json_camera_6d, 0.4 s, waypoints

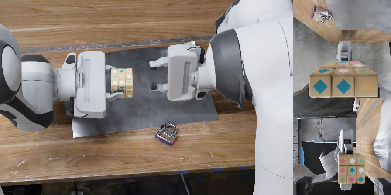R 20 -56 1114, -100 9 -3, 2 56 83, 78. L -72 -38 1122, 100 -3 7, -7 -81 58, 56. Camera 1080, 0 -56 -83
{"right": {"position": [0.020, -0.056, 1.114], "rotation": [-0.088, -0.821, 0.564, 0.024, 0.564, 0.826], "gripper": 0.078}, "left": {"position": [-0.072, -0.038, 1.122], "rotation": [-0.041, 0.580, 0.814, -0.068, -0.814, 0.577], "gripper": 0.056}}

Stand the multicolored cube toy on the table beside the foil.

{"right": {"position": [0.019, -0.060, 1.119], "rotation": [-0.087, -0.826, 0.557, -0.001, 0.559, 0.829], "gripper": 0.078}, "left": {"position": [-0.066, -0.054, 1.115], "rotation": [0.001, 0.558, 0.830, -0.086, -0.827, 0.556], "gripper": 0.015}}
